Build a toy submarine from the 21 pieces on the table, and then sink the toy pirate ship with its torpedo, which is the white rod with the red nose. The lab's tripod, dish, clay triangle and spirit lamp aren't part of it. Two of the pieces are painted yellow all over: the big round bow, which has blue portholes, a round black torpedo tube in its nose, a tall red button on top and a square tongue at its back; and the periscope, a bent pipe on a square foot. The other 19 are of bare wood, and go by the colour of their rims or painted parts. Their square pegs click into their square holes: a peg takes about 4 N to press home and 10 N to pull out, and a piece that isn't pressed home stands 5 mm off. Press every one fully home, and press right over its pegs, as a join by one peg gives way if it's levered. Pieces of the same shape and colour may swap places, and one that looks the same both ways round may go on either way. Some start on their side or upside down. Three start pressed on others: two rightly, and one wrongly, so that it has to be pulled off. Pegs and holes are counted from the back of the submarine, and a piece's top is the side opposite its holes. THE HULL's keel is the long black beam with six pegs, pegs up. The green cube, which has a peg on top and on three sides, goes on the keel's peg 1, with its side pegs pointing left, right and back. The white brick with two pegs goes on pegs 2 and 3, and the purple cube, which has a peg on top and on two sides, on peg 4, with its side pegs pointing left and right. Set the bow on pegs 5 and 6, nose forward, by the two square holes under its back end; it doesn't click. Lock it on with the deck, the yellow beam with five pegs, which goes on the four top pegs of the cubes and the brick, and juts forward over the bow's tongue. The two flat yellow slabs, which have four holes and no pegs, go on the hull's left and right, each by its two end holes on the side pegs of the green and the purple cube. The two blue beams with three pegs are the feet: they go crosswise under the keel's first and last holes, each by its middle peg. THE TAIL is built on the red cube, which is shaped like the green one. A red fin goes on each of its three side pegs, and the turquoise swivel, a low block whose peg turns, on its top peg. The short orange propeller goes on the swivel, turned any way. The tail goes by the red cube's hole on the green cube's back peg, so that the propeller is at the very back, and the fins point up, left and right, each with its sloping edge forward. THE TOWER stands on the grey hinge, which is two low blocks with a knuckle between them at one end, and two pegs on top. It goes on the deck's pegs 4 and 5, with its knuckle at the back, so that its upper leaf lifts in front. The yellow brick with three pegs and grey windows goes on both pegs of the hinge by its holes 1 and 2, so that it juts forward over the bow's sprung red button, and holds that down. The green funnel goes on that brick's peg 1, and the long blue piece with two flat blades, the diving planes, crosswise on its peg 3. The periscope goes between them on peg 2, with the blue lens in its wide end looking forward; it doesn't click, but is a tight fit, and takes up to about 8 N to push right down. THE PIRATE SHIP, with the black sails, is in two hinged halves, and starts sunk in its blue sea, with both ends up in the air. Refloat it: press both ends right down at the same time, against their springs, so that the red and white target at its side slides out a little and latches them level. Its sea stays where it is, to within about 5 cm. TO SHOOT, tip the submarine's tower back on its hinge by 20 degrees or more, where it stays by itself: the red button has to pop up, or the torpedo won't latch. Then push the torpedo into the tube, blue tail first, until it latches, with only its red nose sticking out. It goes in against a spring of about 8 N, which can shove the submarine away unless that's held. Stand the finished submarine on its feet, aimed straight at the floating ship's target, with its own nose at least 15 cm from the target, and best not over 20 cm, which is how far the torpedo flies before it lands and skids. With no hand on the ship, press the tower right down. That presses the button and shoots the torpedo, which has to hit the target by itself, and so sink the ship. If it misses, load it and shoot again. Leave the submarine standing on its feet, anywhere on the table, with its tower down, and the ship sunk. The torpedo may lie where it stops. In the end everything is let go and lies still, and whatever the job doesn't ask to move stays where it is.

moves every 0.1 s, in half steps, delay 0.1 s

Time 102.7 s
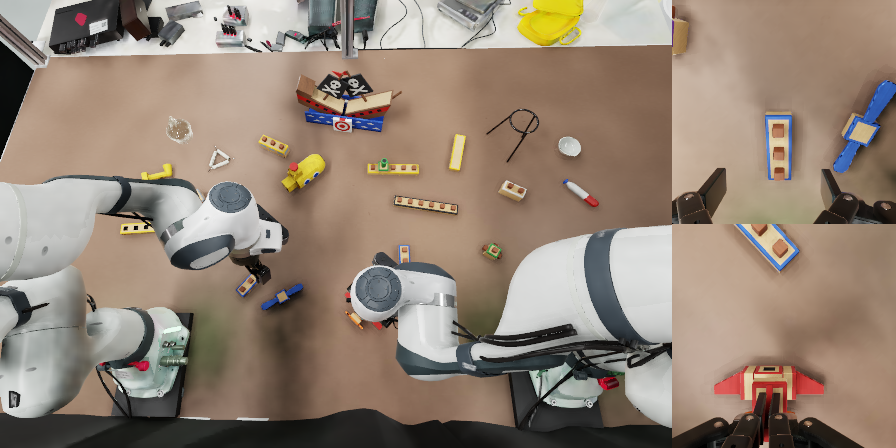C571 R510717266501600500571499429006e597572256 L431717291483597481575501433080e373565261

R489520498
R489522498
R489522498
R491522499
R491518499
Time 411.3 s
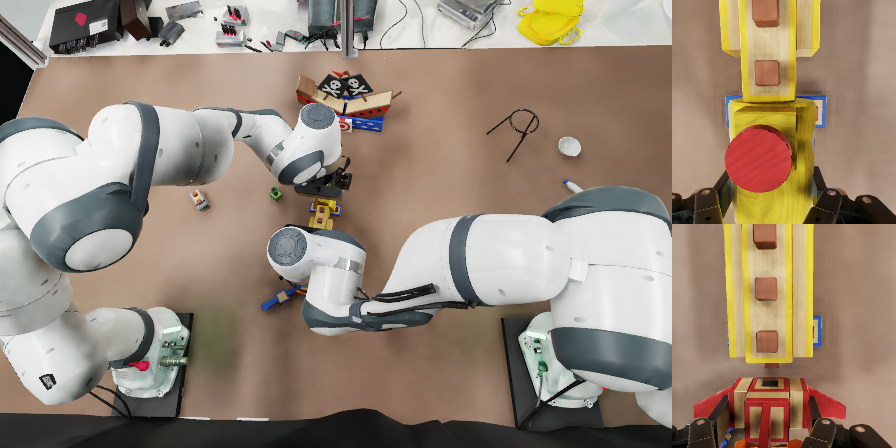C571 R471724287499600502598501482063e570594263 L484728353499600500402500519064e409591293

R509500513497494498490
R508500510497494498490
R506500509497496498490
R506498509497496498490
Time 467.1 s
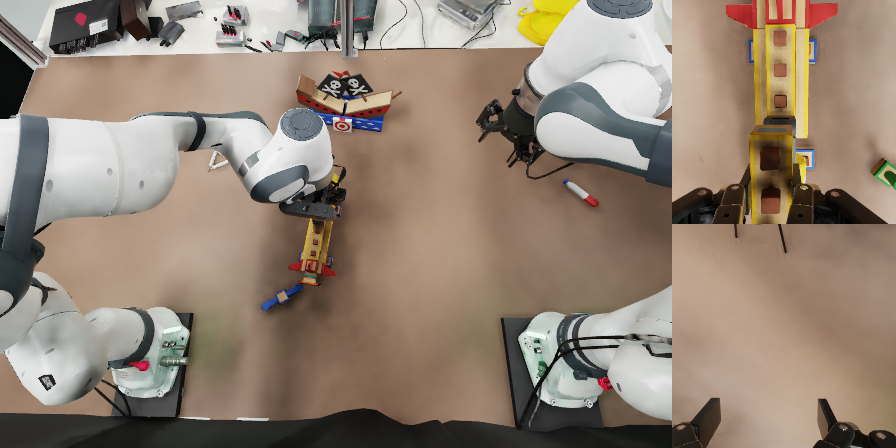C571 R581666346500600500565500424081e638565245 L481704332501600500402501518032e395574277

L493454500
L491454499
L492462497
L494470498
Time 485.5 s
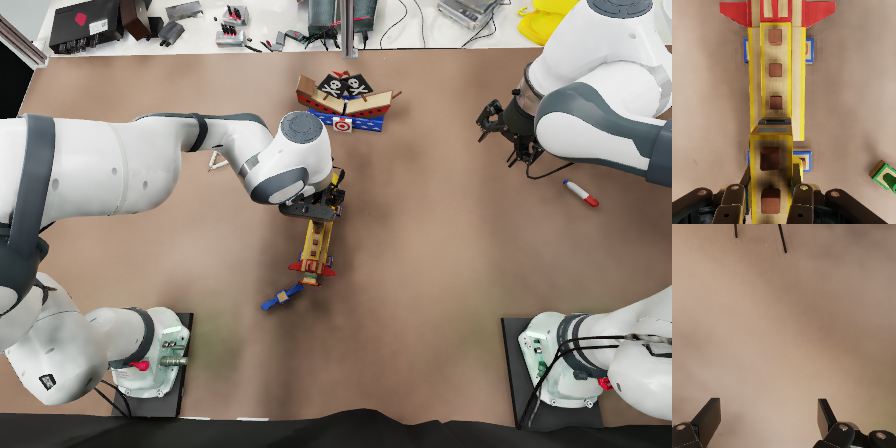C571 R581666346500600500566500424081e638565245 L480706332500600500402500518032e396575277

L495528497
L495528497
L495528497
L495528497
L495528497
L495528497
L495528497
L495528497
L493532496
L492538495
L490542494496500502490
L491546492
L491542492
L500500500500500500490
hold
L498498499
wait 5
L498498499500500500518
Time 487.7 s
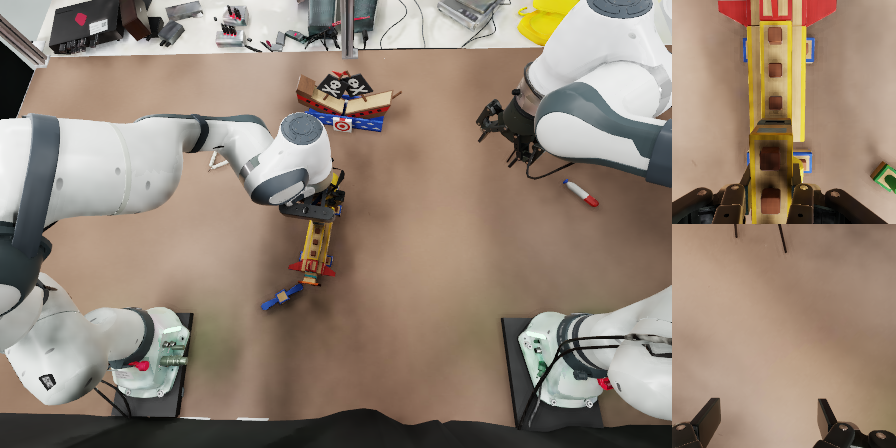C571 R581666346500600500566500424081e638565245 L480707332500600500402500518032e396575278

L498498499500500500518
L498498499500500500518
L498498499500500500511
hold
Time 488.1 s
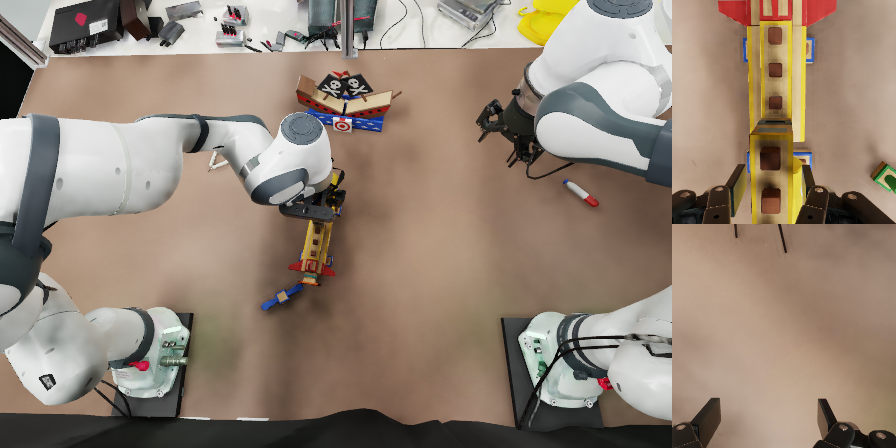C571 R581666346500600500566500424081e638565245 L480707332500600500402500518050e396575278

hold
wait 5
R482506491500494500475
R464512479500488500475
R424526459500470500476 L498476499
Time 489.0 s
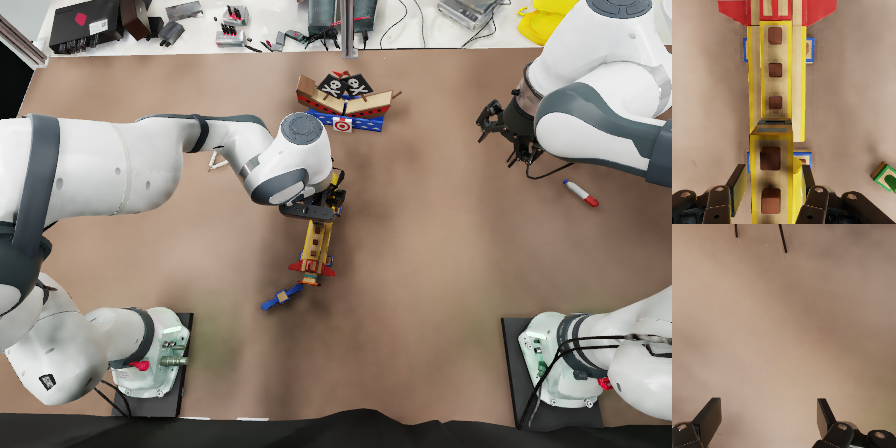C571 R581666345500600500566500425072e638565245 L480707332500600500402500518050e396575278

R393540441500456500492 L498454499
R360554425499436502500 L480418506499496502500
R342562416499424502500 L460388510497492505500
R341564415498412503500 L409410527495474511500
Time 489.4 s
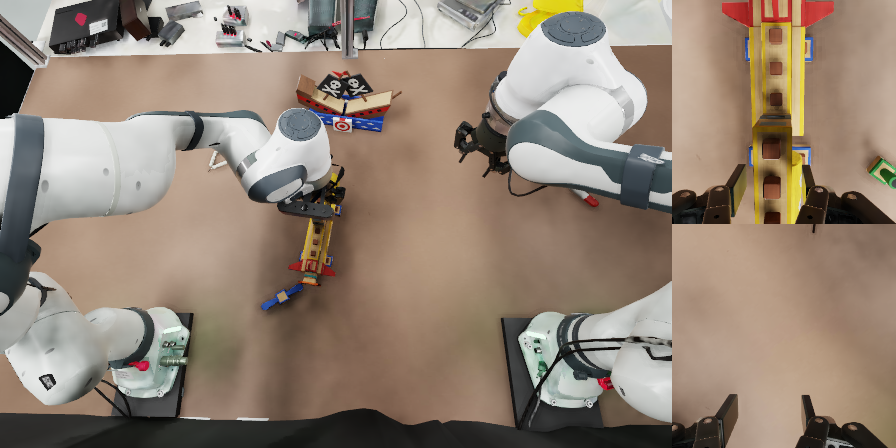C571 R567670338502600501582499443056e635565246 L479702333500600501402500517050e394573276

R344562417498406503500 L367444541494456517500
R351558424498402503500 L338492549493440522500
R355552429498402503500 L324530549494430527500
R359548434498402503500 L322548548497420534500
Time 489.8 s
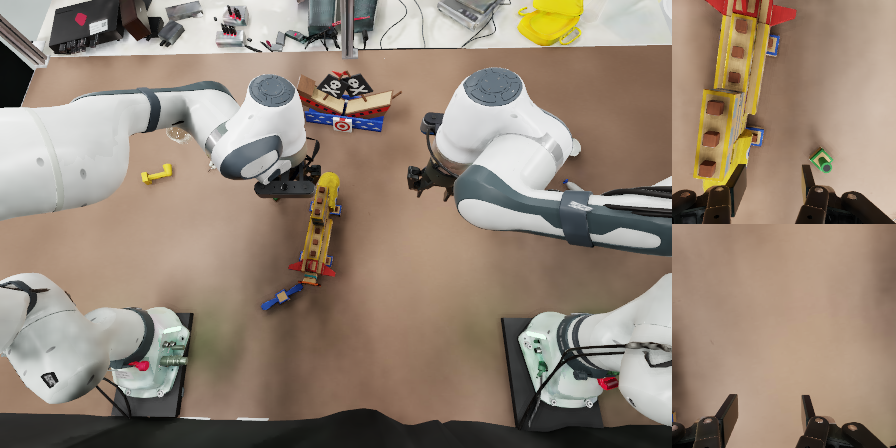C571 R544679324502600500599498488056e626565251 L461693341492600499400492495050e386570272

R360546437498402503500 L329550545501416539500
R362546438498402503500 L338546546506414542500
R363546439498402503500 L346546549508412543500
R363546439498402503500 L352548550514414545500
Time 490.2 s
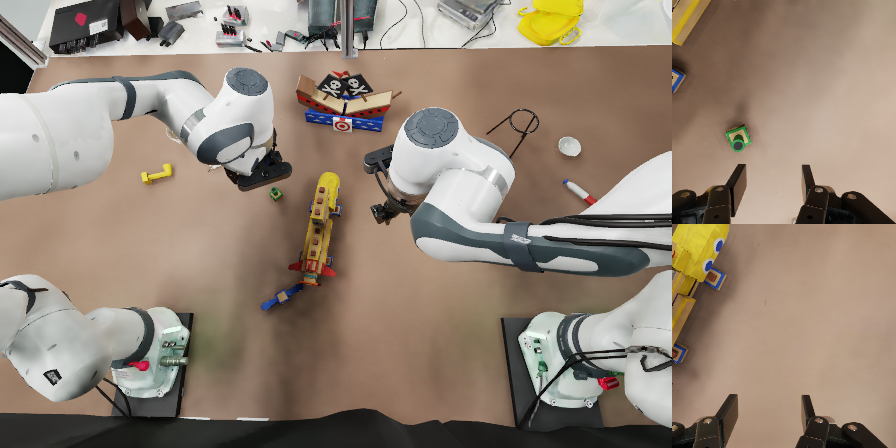C571 R525685314501600500592499539056e615567255 L433699348475597494415475453050e384570275

R362546438499402502500 L354548554516414546500
R360546437499402502500 L356548558522416547500
R358546436498402503500 L356546562525418549500
R357548435498402503500 L353546567529420552500
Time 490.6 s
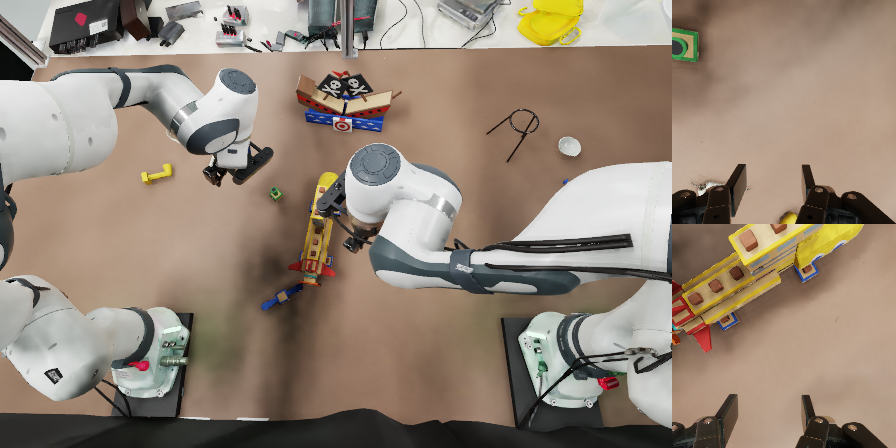C571 R506692304501600500560499580056e602571258 L409706355458590488452467419050e386573281

R354548435501402503500 L349546570532422551500
R347550431501402503500 L346548570534428550500
R341552429502400501500 L345548572534432550500
R338554430503404502500 L355546567530444545500
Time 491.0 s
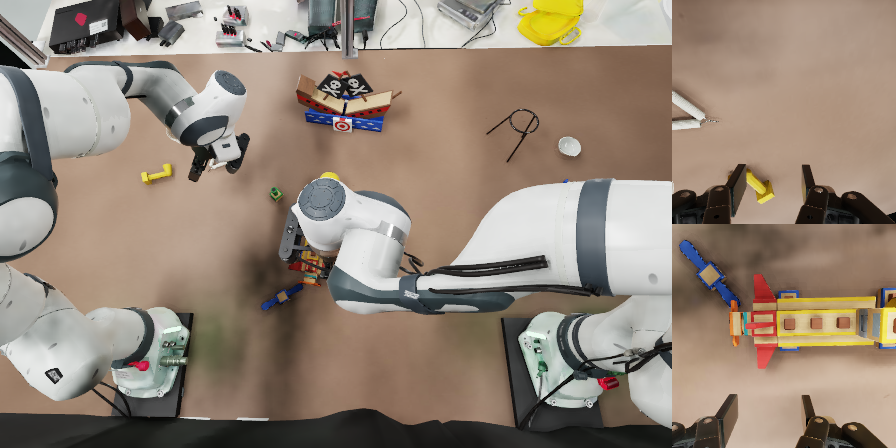C571 R486698292500600498513502599056e588578261 L384712363443580484496477403050e389578290

R340556431504410500500 L368542563527452539500
R352554439504422498500 L391534556520466532500
R364552446504434498500 L407530552517474525500
R385552457504450498500 L432522544511482519500
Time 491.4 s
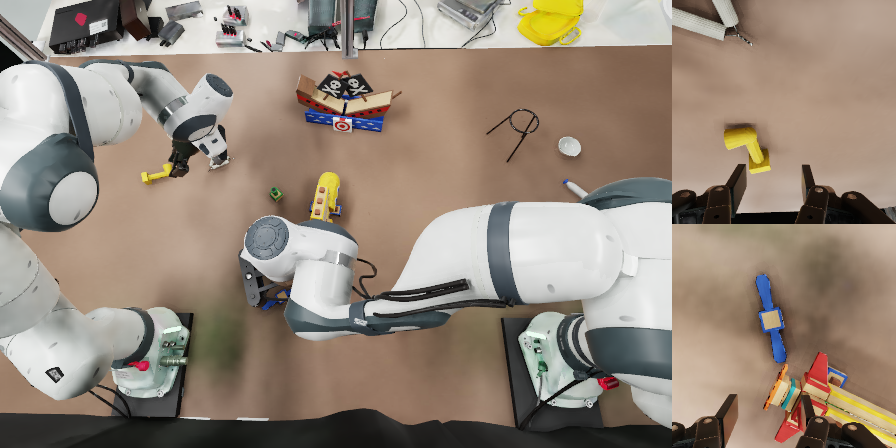C571 R465706280499600498469502595056e574590263 L364717370433572479523493403050e392585299

R403552466506462499500 L446520539510488514500
R435548482506476499500 L471514531506494509500
R461546494506486499500 L485512524503498507500
R480528501506492499500 L494508520
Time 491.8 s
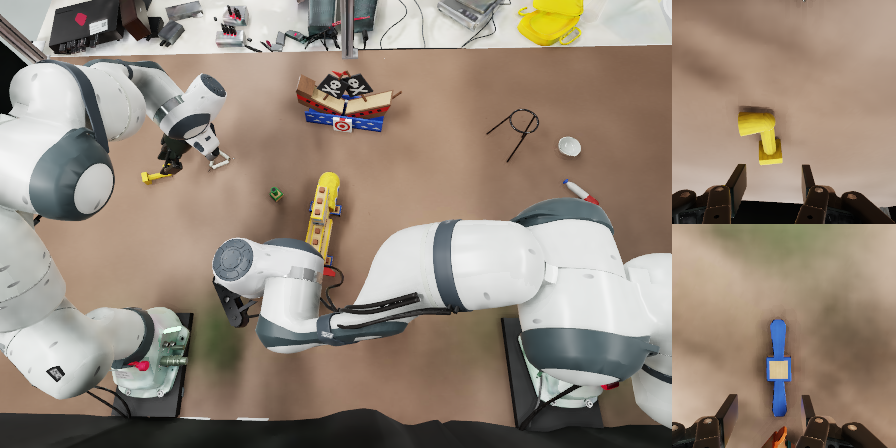C571 R452714274500600497453502588056e563603263 L356719373431568478530499405050e393589303

R491510504506496499500 L498508518
R493498503507496500500 L498506518
R496492502507496500500 L499506516
R497492501506496499500 L499506513
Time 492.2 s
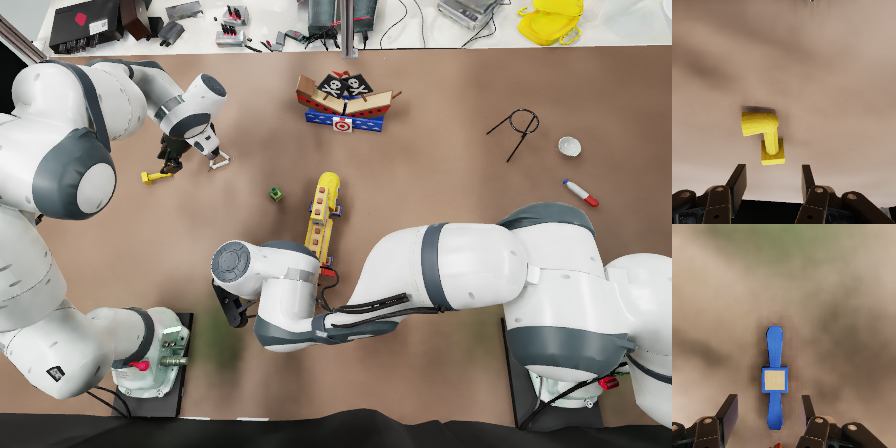C571 R450718275500600497452503588056e561606264 L356719374430568478530500405050e393589303

R498494499506496499500 L496506510
R499496497 L497504505
R499498497
L497496498
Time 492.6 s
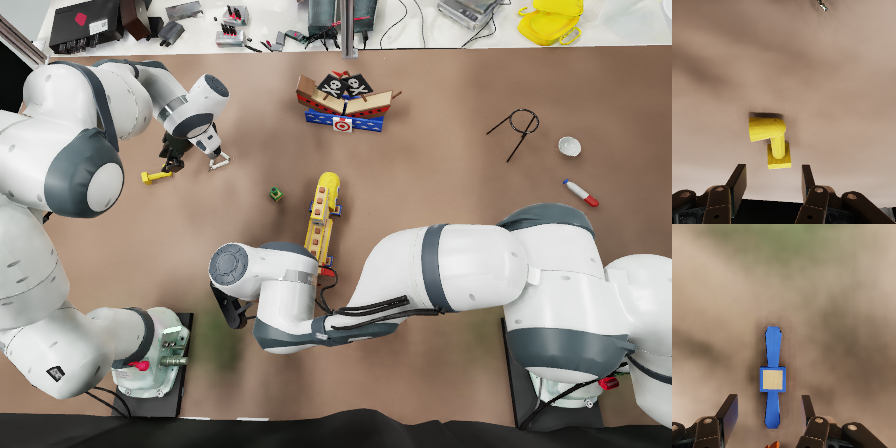C571 R450717275500600499450501587056e561606263 L356721376429567479529500404050e394591305

L498494496
R502500504 L500494496
R502500504 L500494496
L502496497
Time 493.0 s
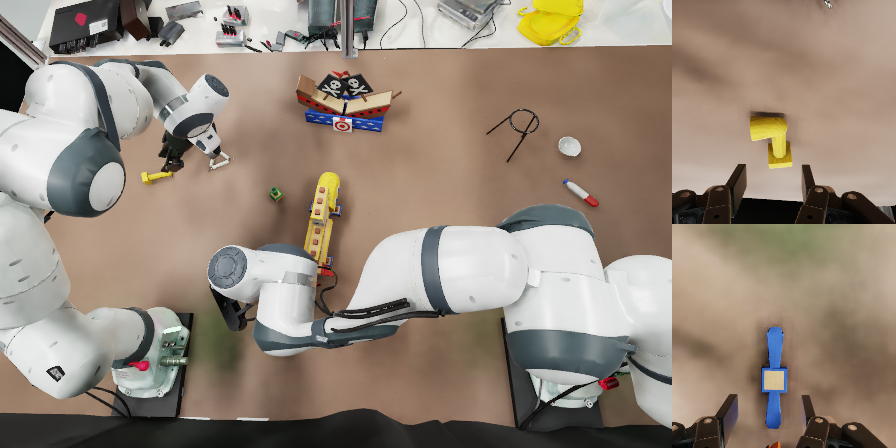C571 R450717274500600499450501586056e561606263 L355721376429567478529500404050e394592305

L502496497
L502496497
L502496497
L502496497
L502496497
L502498497
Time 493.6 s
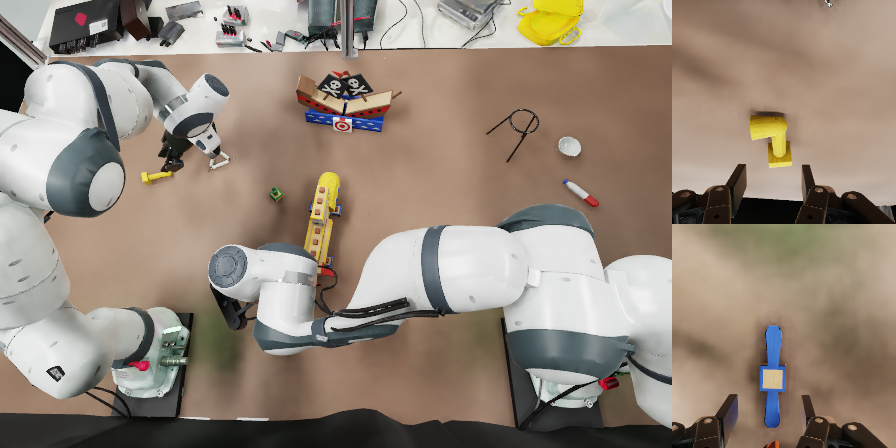C571 R450717275500600500450501586056e561606263 L355721376429567478530500404050e394591305

L502498497
L502500494
L502502494
L502502494
L502502494
L502502494
L500502496
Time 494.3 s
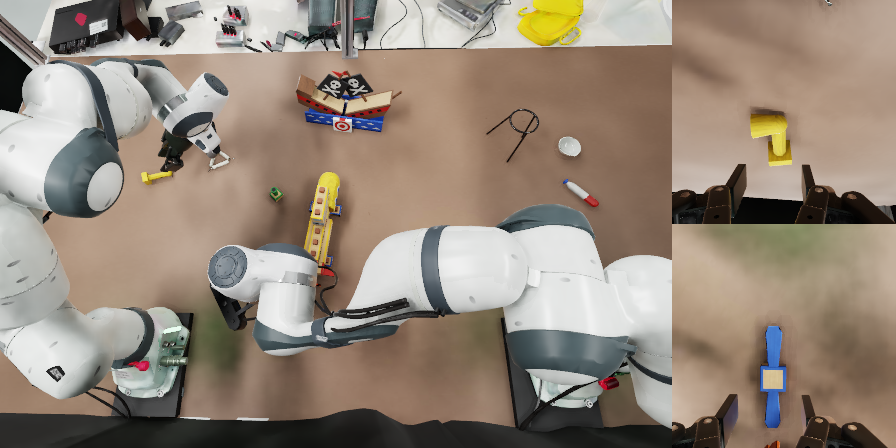C571 R450717275500600500450500587056e561606263 L355720376429567478530500405050e394591305

hold
hold
hold
hold
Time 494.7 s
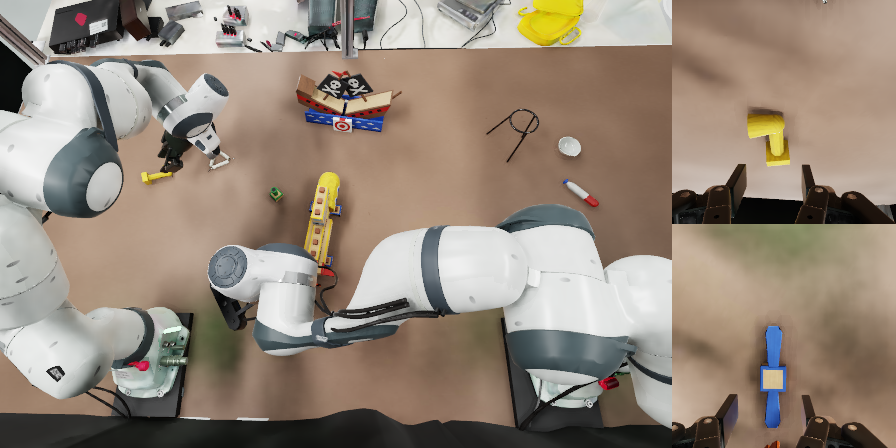C571 R450717275500600500450500587056e561606263 L355720375429567478530500404050e394591305

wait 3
R500512500
R500524500
R500536500
R497544501
R493548500501502503500
R487550501
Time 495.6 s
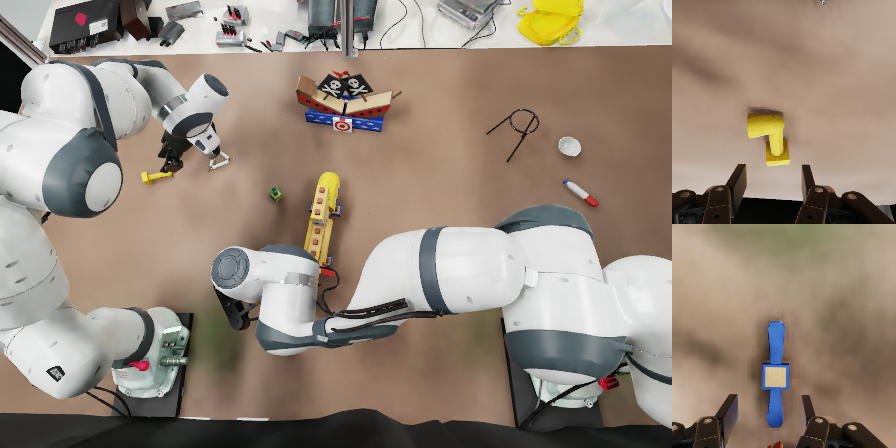C571 R452719275502600500450501587056e561607263 L355720375429567478530500404050e394591304

R487548501
R486546500
R485544502
R485540502
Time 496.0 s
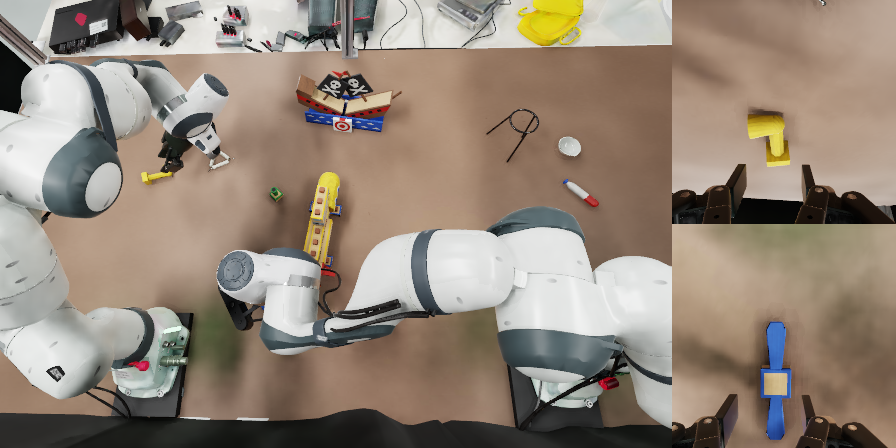C571 R452725274502600500451501587056e560609263 L356720375429567478529500404050e394591304

R485538502
R483534504
R483528504
R483526504500502504500
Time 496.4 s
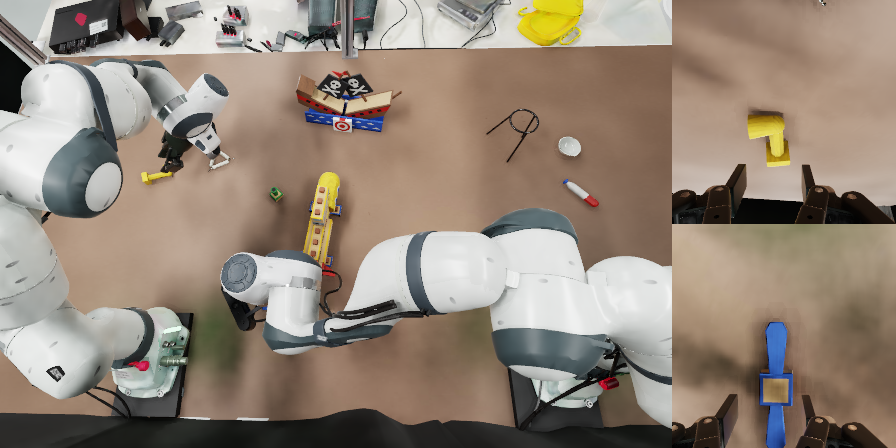C571 R452729274502600500451501587056e559611263 L356720375429567478529500404050e394591304

R483526504
R482526503
R482528503
R482526503
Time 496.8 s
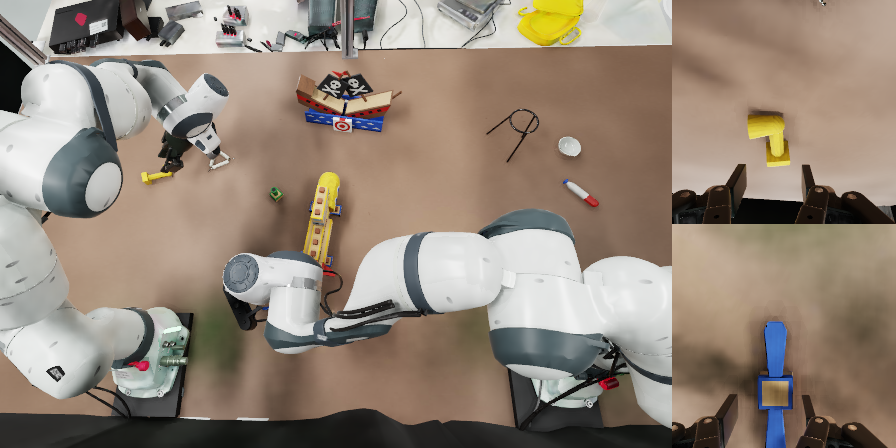C571 R452731274502600499452501587056e558612263 L356720375429567478529500404050e394591304

R482522503
R481518504
R481514504
R481512504
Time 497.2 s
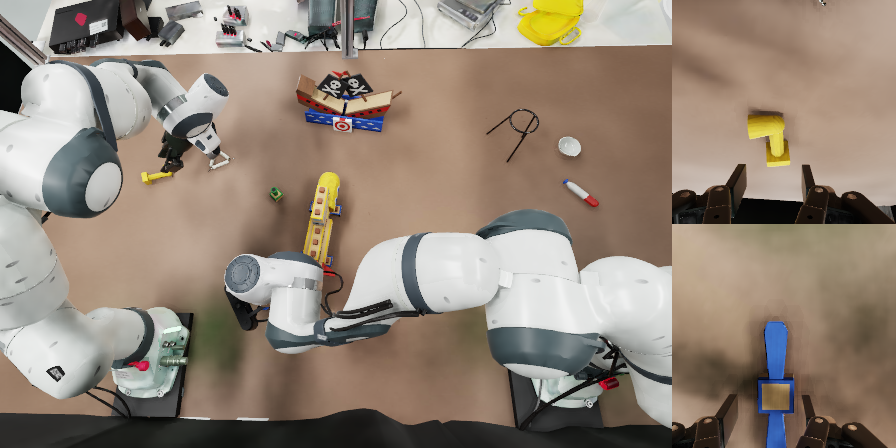C571 R453733274502600499452502587056e558613264 L356720375429567478529500404050e394591304

R481512504
R483512504501500503460
R486510503501500503460
R490506501501500503460
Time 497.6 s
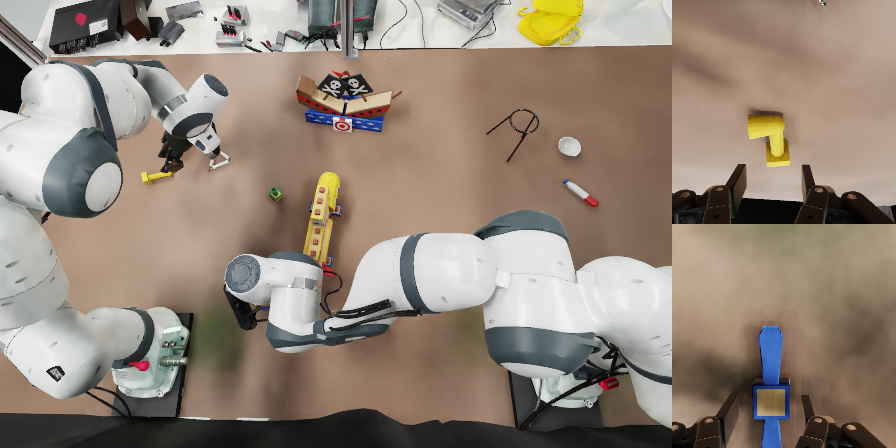C571 R451734275501600500452501588047e558614264 L356720375429567478529500404050e394591304

R494502498500500500461
R499500497500500500469
R502500497500500500469
R502500497500500500469
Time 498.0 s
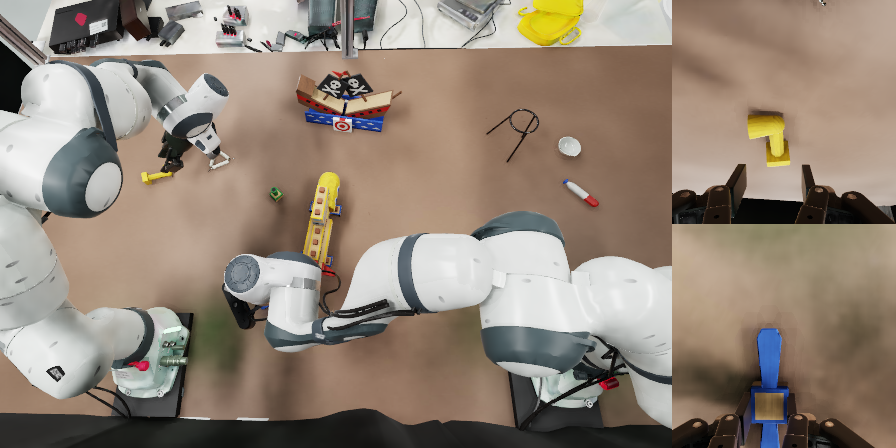C571 R450734275500600500452500588031e557615264 L356720375429567478529500404050e394591304

R502500497
R502500497
R504500498
R504500498
R504500498
R504500498
R504500498
R504500498
hold
R503500499
R503500499
R503500499
hold
R503500499
R503500499
R503478499
R503456499
R504410500
R507366504
R524334532499508497490
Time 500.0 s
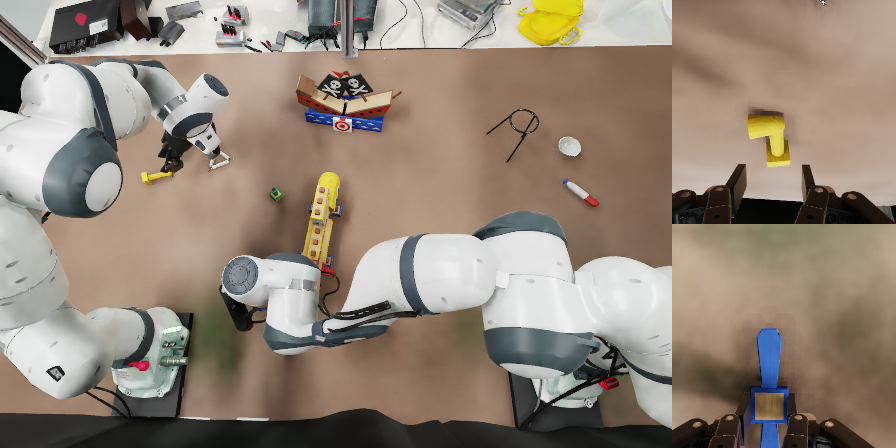C571 R448730274498600500452499587031e558613264 L355720375429567478529500404050e394591304

R543318559499516494490
R566338597498528496490
R581364623495536497490
R593398637492546497490
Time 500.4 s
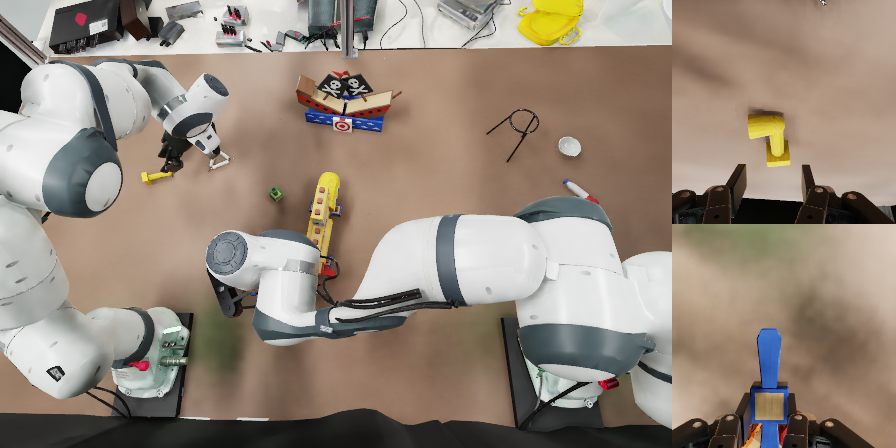C571 R451707284498600503459497591031e565602265 L355720375429567478529500404050e394591304

R597420645492552497490
R597430645492554497490
R592430642492556497490
R588428634491552499490
